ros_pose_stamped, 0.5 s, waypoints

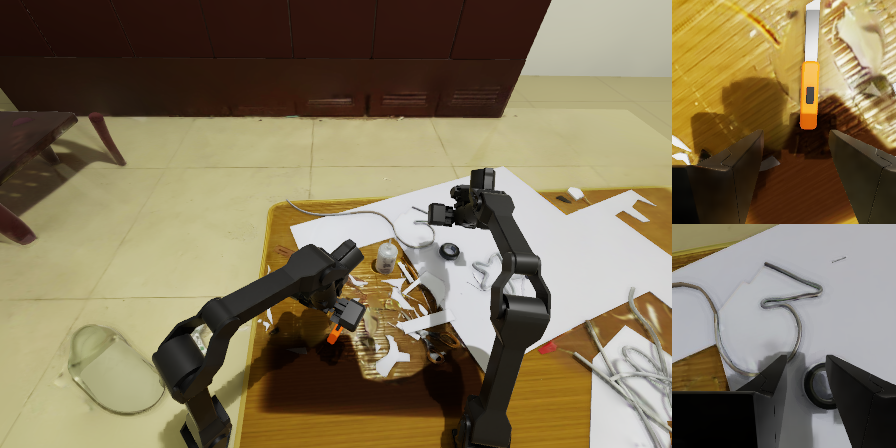R 544 -332 158, 59 4 -81, -3 -100 -7, 26. L 257 39 123, 14 -6 -99, -49 -87 -1, 44. Camera -93 16 817, 68 0 -73, 1 -100 1
right_pose: {position: {x: 0.5436, y: -0.3316, z: 0.1576}, orientation: {x: -0.950, y: 0.026, z: -0.311, w: 0.030}}
right_gripper: {position: 0.0258}
left_pose: {position: {x: 0.2565, y: 0.0389, z: 0.1231}, orientation: {x: 0.964, y: -0.254, z: 0.075, w: 0.013}}
left_gripper: {position: 0.0444}

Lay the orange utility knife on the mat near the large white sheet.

right_gripper: {position: 0.0257}
left_pose: {position: {x: 0.2451, y: 0.0640, z: 0.1523}, orientation: {x: 0.963, y: -0.258, z: 0.073, w: 0.014}}
left_gripper: {position: 0.0442}
